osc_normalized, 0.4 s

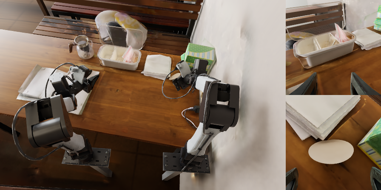R 440 -214 62, 62 28 -73, 58 -79 19, 94. L 363 243 150, 85 -50 -18, -52 -85 -7, 44. Camera -148 -18 823, 52 1 -86, 6 -100 3

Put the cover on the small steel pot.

[0.002, 0.002, 0.000, 0.008, -0.006, 0.006, -0.89, -0.102, -0.103, 0.041, -0.034, -0.046, -0.150, 0.09]
